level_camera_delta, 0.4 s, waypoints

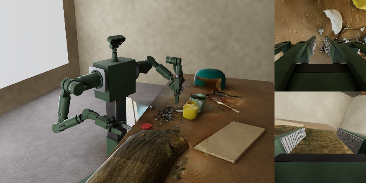R -59 710 1270, 80 7 -60, -58 -14 -80, 85. L 329 786 1911, 0 100 0, -38 0 -93, 26. Base. Camera 841, 0 34 94, 100 0 0

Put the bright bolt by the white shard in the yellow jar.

R500500500 L517520491500504500501 B500500500
